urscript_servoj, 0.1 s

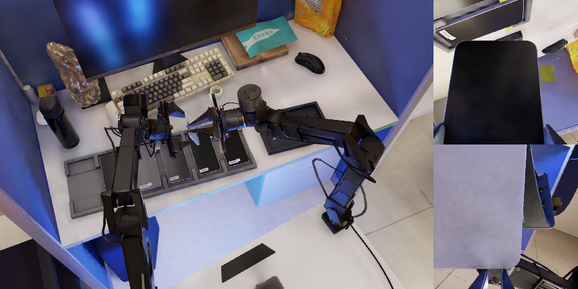R joints 24 88 57 20 -43 151, 358 -7 259, 35 93 -15, -90 28 -34, 11. L joints -22 122 112 -50 49 -99, 405 -20 182, -5 -83 -55, 89 -28 35, 76. Camera -226 225 1209, 45 -24 -86, -48 -88 -1
servoj([0.4150, 1.5368, 1.0027, 0.3516, -0.7541, 2.6354]) # right
rq_move(223) # right
servoj([-0.3753, 2.1294, 1.9487, -0.8693, 0.8562, -1.7256]) # left
rq_move(35) # left

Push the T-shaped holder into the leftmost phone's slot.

servoj([0.4160, 1.5331, 1.0089, 0.3410, -0.7524, 2.6348]) # right
rq_move(183) # right
rq_move(76) # left
